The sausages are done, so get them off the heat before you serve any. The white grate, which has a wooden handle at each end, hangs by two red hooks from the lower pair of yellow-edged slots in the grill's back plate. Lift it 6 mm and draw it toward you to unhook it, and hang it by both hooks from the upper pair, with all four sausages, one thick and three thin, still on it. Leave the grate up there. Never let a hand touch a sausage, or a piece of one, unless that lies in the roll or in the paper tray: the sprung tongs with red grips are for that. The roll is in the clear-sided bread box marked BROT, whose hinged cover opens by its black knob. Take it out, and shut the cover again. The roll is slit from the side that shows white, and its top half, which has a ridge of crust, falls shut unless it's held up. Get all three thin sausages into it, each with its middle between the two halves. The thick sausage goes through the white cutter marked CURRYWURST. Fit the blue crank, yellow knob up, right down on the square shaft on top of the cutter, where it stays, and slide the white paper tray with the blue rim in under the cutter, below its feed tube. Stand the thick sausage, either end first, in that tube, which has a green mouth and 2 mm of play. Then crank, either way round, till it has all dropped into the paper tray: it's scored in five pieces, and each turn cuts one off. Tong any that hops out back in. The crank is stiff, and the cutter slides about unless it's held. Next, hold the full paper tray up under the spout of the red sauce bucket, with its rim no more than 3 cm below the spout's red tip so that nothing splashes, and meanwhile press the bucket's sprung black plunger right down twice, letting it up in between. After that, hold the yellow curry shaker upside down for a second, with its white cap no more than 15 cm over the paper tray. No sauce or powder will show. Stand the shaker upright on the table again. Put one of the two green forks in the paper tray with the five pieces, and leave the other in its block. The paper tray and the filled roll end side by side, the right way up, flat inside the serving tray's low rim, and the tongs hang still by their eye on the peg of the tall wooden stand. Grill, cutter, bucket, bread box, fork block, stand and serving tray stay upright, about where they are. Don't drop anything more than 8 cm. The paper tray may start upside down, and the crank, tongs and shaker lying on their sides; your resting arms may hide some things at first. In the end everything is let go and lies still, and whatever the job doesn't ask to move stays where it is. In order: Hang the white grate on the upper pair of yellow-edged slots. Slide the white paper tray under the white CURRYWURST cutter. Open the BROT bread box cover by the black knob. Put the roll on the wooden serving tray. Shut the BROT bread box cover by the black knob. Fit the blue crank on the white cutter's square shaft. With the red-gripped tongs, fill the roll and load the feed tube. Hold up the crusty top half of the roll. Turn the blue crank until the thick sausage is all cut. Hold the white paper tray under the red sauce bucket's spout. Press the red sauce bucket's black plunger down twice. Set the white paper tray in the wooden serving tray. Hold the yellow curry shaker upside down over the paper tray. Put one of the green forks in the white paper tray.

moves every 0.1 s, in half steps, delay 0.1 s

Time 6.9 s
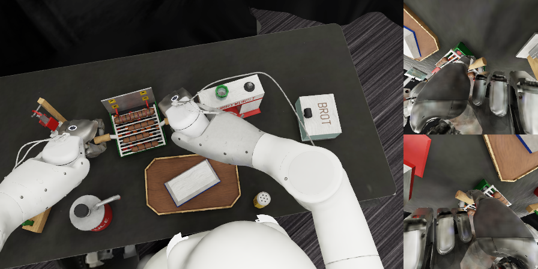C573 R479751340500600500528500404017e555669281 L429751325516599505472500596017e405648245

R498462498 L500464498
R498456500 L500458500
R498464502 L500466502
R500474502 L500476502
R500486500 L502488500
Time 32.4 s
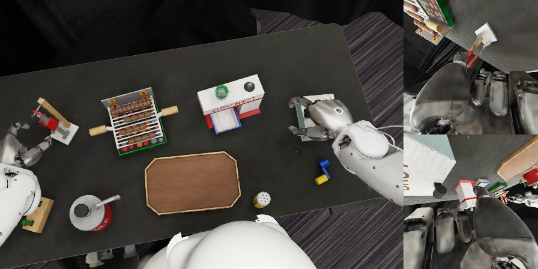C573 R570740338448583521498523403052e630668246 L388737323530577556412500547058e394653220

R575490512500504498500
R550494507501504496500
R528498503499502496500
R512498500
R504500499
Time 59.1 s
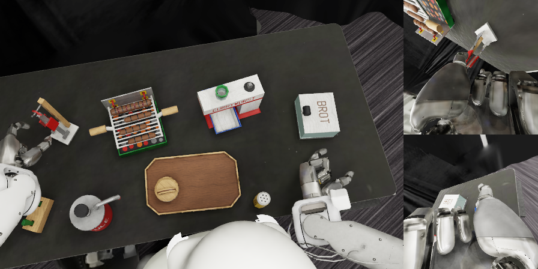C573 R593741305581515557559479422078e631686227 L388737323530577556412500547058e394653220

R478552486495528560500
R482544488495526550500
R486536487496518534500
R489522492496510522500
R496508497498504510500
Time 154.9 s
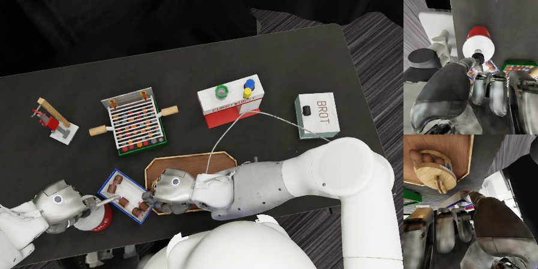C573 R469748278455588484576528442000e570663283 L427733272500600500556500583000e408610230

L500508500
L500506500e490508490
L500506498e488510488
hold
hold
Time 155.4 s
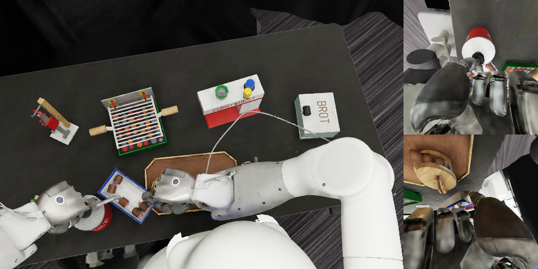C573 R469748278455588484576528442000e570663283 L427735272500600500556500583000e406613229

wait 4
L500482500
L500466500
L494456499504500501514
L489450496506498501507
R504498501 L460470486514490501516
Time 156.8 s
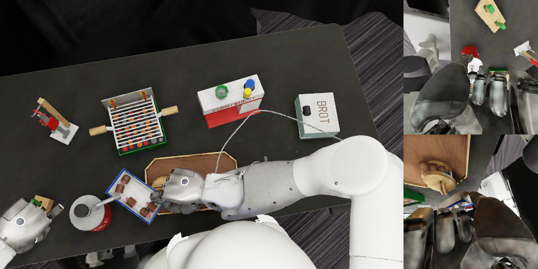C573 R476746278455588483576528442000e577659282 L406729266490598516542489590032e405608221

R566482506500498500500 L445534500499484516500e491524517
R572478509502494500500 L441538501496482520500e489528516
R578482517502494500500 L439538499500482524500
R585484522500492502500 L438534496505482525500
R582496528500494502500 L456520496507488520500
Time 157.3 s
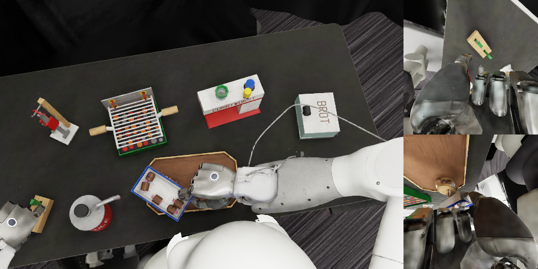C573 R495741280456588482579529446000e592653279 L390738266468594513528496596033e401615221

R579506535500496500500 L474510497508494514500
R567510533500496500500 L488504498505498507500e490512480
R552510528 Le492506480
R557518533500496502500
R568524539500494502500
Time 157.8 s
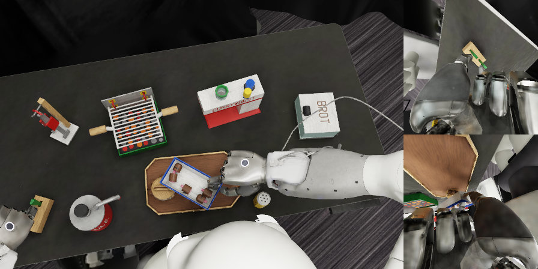C573 R513743288456587480581529449000e603652274 L384740265460590515525495597033e399619218

R555538531500492500500
R538548523500490500500
R517538509498492502500
R504526503
R500512500
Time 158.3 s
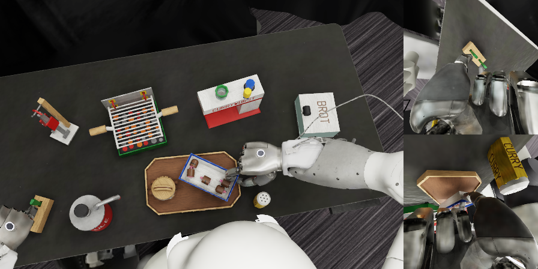C573 R524753294457587476584529455000e604659274 L384740265460590515524495597033e399619218

hold
hold
hold
hold
hold
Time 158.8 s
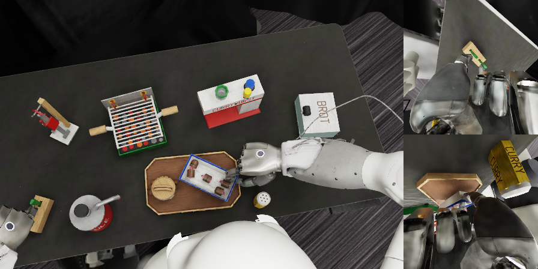C573 R524754294457587476584529455000e604660274 L384740265460590515525495597033e399619218

hold
hold
R500512502500498500500
R501524504
R500526500
R500522500500498500500
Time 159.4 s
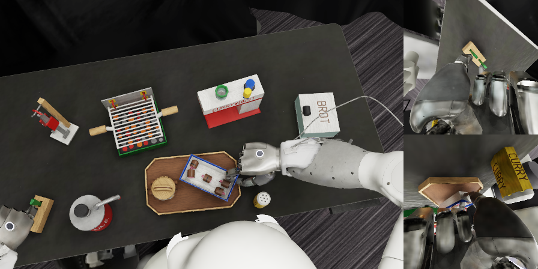C573 R524757295457587475585529455000e602662274 L384740265460590515525495597033e399619218

R500518500
R500516498
R500508498500500500530
R498502500500500500530e507508495
R500502500500500500516e507506495
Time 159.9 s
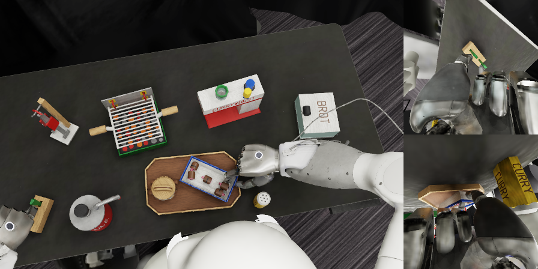C573 R524761295457587475585530456018e601665275 L384740265460590515525495597033e399619218

R504502499
hold
hold
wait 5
R504488499
R509474496
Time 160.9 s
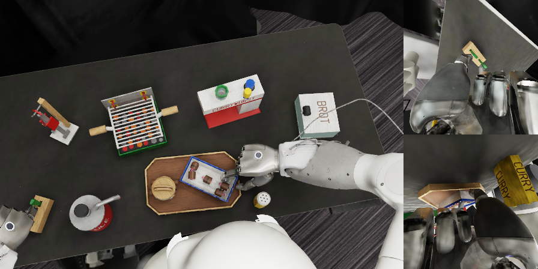C573 R524760295457587475585530456027e602665274 L384740265460590515525495597033e399619218

R511450496498504502508
R515434497495508503508
R514430501488520508523
R510428500483528513521
R529442495472534517521
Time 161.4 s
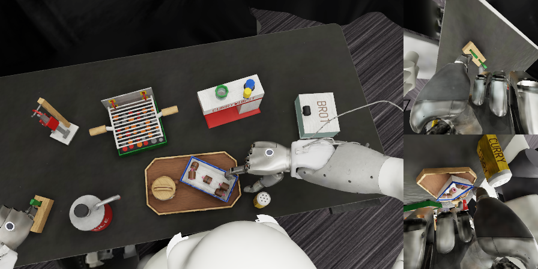C573 R528745293451583474579529446048e612657268 L385740265460590515525495597033e399619218

R550456493464540520513
R550476491468532518507
R544490492477524516500
R556504484470532519500e547530435
R571514477459542521500e550536420
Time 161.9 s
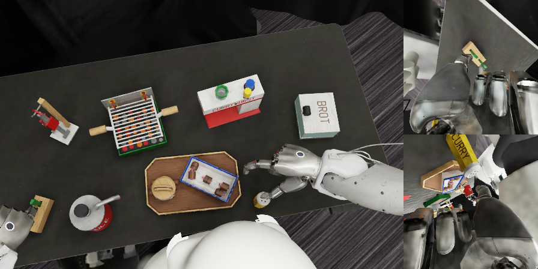C573 R540738290430565470554520418065e626658254 L385740265460590515525495597033e399619218

R564528473465544516500
R546536470474544509500
R528528479483530503500
R516516489489518502500
R507506497496510501500e505508483
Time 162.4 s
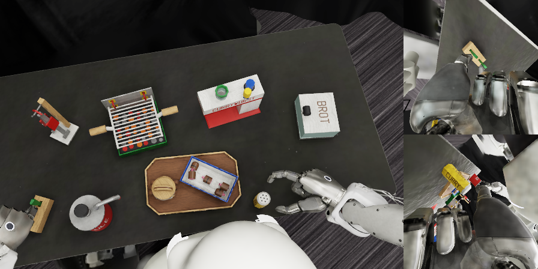C573 R553745284416551482522501402065e634664240 L385740265460590515525495597033e399619218

Re504506489
hold
hold
hold
R492508499
R484516497
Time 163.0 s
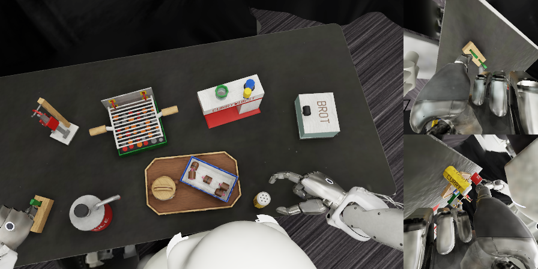C573 R553746283415550483519499402065e634666238 L385740265460590515525495597033e399619218

R476526496
R473532493
R475526493
R480520496e491524506
R486516499e496522499
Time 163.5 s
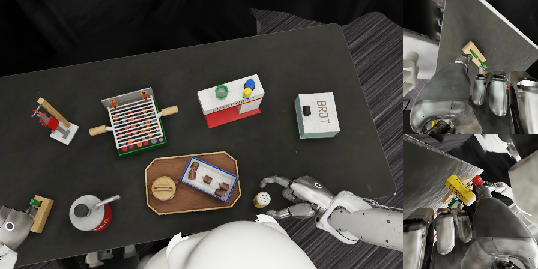C573 R547753282415550484519500402065e631669245 L385740265460590515525495597033e399619218

R490514498
R494506499502500500460
R498500502502500500460
R500500502500500500461
R500500500500500500470
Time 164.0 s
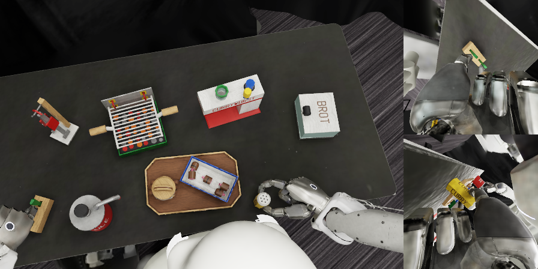C573 R545755281415550484519500402033e630672245 L385740265460590515525495597033e399619218

R498498500500500500470
R498498500500500500470
R500500502
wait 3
R500484500
R500466500
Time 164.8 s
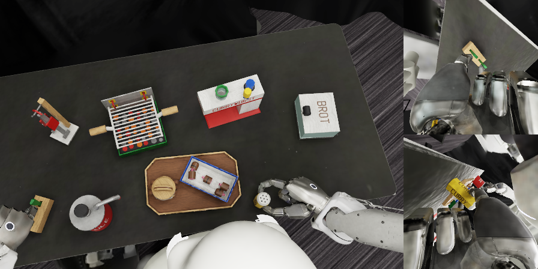C573 R545754281415550484519500402033e630672245 L385740265460590515525495597033e399619218

R494454501479500512490
R486444501457498523490
R479452502446496529490
R475464503439496533490
R469470502435496535490e487524514
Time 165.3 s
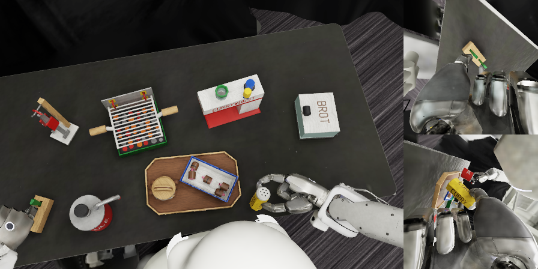C573 R542742282409526469523470407033e631669243 L385740265460590515525495597033e399619218

R467472502435496535490e486530512
R463472501435498533490
R455468502435498533490
R449466503435498533490
R442466505437498533490
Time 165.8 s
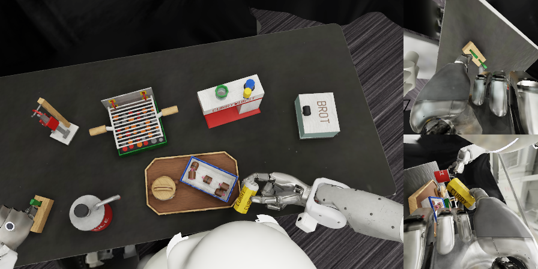C573 R531734283409474467541431440033e626676249 L385740265460590515525495597033e399619218

R446470504448498529490e478536510
R451474503455498524490e483534503
R450474505451498525490
R446472508446498529490
R449478511440500529490
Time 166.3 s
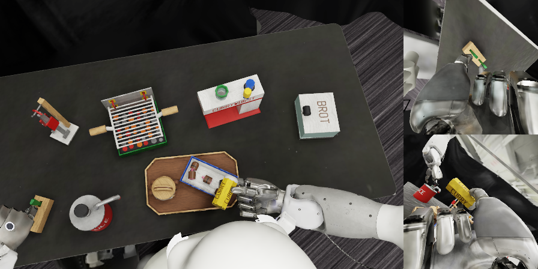C573 R517726285422439490562424479033e619683254 L385740265460590515525495597033e399619218

R455482514437500533490
R464486518435500535490
R472492519435500535490
R480500521435500535490
R487504524435500533490
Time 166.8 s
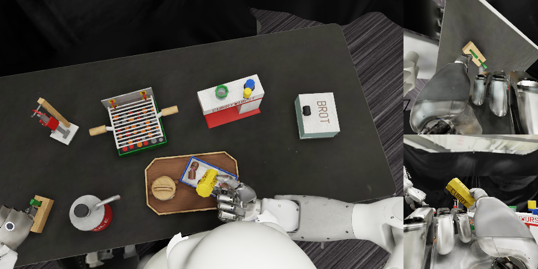C573 R507723290445425535583448520033e611690258 L385740265460590515525495597033e399619218

R491506525437502533490
R493506525437502533490e496528479
R496506522448500529490e502526476
R499508516457500523490
R498504510473500513490
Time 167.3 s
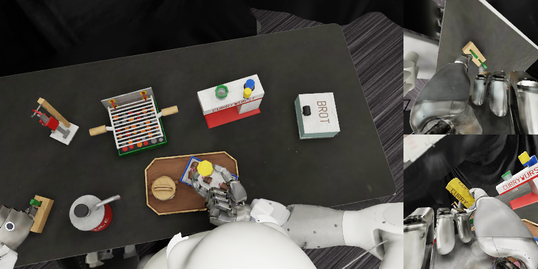C573 R505725296465443575593492537033e609695255 L385740265460590515525495597034e399619218

R499502504487500506490
R500500502493500503490
hold
hold
hold
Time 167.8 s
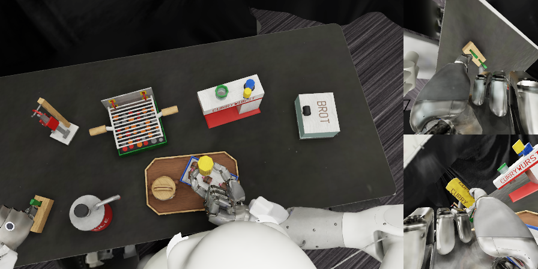C573 R505725297468449580593500537033e609696255 L385740265460590515525495597034e399619218

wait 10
R504502499511500494490
R511502498521500488490
R521502496539500477490
R528502493555500468490
R530502493560500464490
R532504494562500463490
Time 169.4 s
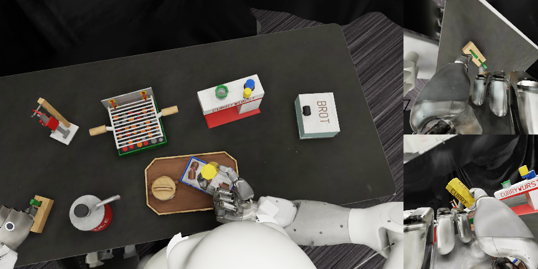C573 R509726296455433559589469532033e611692256 L385740265460590515525495597034e399619218

R534508492562500463490
R534512490562498465490e525486484
R536518491562498465490e526488480
R537524489560500464490
R535522488559500466490
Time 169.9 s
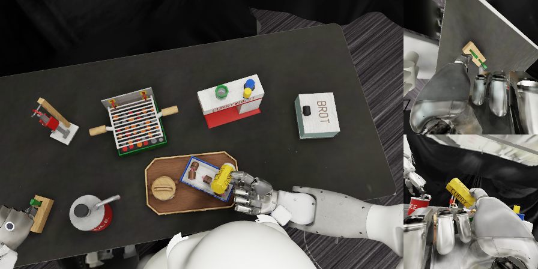C573 R518729293429431515570429502033e618687253 L385740265460590515525495597034e399619218

R535524488557500468490
R530522489548500472490
R526520491541498477490
R529524487548498474490
R535526486555500469490
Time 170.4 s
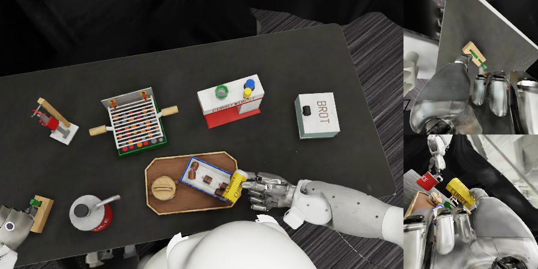C573 R527735289413453485549420465033e623683249 L385740265460590515525495597034e399619218

R535526486559498468490
R535526486563498467490
R535524486563498467490e525488466
R535522488563498467490e525488462
R533522488563498467490
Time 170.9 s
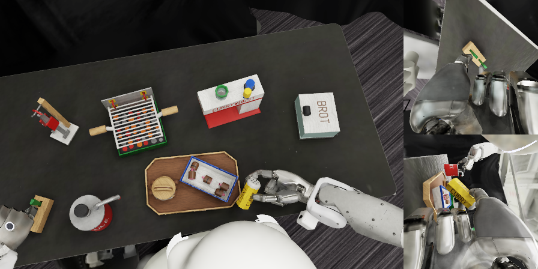C573 R536742285405498468527442423033e629678243 L385740265460590515525495597034e399619218

R530518489563498469490
R528518491563498469490
R528520491560496471490
R524526492547498476490
R515532495534498482490
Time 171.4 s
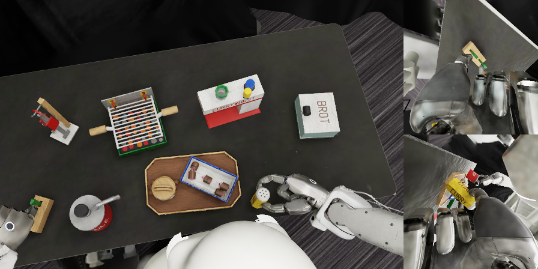C573 R544748282412542478519488403033e633674236 L385740265460590515525495597034e399619218

R507530497516498493490
R500526500
R498518498
R498512498
R498506500502500500538
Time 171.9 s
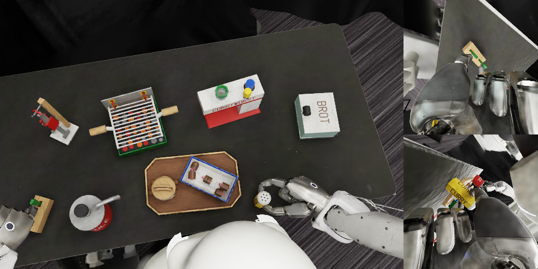C573 R545755282415549482519497402033e632676237 L385740265460590515525495597034e399619218

R498502500502500500538
R500500498500500500529
R498500498500500500505
hold
hold
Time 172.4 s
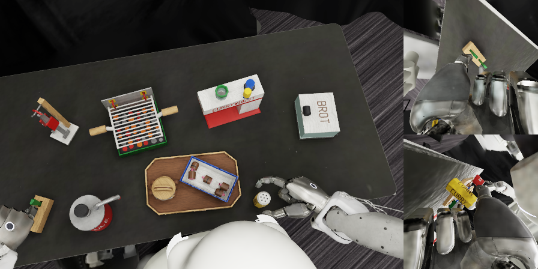C573 R545755282414549483518498402065e632677238 L385740265460590515525495597034e398620218

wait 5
L496514501501500504500
L491528502501502506500
L492534500
L492536500500500502500
L494530501e482540466
L496522499e486532467
